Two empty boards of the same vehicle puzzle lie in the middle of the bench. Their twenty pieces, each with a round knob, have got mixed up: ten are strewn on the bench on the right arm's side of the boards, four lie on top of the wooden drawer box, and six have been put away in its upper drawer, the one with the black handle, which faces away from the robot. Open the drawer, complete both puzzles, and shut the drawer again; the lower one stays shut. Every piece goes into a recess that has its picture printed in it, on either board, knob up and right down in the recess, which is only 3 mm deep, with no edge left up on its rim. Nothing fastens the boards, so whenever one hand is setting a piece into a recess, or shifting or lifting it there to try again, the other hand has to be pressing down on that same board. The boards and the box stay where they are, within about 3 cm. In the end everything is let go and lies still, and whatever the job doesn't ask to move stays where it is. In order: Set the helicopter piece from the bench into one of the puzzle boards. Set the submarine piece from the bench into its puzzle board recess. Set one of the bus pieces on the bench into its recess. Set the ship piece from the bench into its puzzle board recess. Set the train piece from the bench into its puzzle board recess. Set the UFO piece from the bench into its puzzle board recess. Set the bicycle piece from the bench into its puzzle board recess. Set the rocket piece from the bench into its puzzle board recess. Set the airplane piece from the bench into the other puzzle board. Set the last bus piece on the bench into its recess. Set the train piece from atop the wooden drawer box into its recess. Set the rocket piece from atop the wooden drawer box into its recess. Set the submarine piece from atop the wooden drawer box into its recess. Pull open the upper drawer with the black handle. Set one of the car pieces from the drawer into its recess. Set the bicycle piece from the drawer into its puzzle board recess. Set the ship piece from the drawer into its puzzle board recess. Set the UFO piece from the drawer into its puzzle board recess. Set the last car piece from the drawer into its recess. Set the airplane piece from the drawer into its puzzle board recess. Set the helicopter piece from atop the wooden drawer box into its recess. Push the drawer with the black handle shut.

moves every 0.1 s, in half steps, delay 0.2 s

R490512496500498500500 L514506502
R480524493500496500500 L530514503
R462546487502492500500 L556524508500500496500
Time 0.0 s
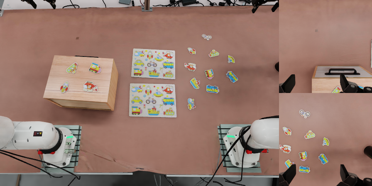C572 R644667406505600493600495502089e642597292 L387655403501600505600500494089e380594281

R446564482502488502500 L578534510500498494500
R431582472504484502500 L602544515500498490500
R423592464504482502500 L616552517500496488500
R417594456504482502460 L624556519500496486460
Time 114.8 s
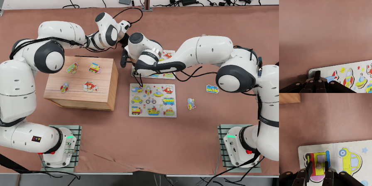C572 R492760374499600500516500599029e589646321 L487759416550586500586450500000e400640332

R574414506500498498500 L498532498
R614420503498496496500 L498532498
R646444500498494494500 L500532498
R662464497496494496500 L498530498
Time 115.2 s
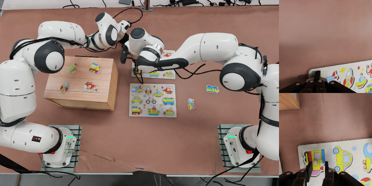C572 R495751377497600501516499599029e594640321 L487759416550586500586450500000e400640332

R664480493496494498500 L498530498
R664486489496496498500 L500530498
R660488485 L500530498
R657484484496496500500 L498530498
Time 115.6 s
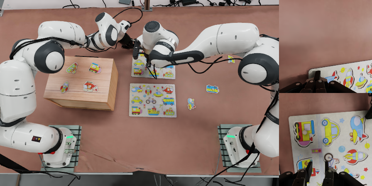C572 R516748382499600501514499599029e605629322 L487759416550586500586450500000e400640332

R655482484 L500530498
R654480486 L498532498
R654480488498498500500 L498532498
R652480488 L498532498
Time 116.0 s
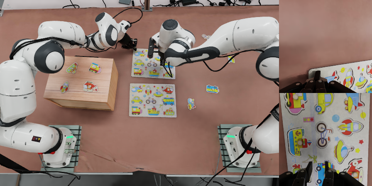C572 R537749384499600500512500599029e616621320 L487759416550586500586450500000e400640332

R650482488498498500500 L500532498
R648482488 L500532498
R648482490498498500500 L498532498
R646482490 L498532498
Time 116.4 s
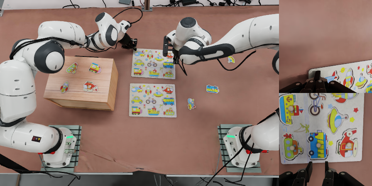C572 R555749386500600500511500599029e624615318 L487759416550586500586450500000e400640332

R646482492500498502500 L498532498
R646482492 L498532498
R646482492500498502500 L498532498
R646482492 L498532498
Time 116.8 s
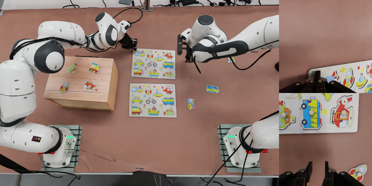C572 R575749389500600500509500600029e632611315 L487759416550586500586450500000e400640332

R644482494 L498532498
R642482494500500500500 L498532498
R642482496 L498530498
R642484496502498500500 L498530498
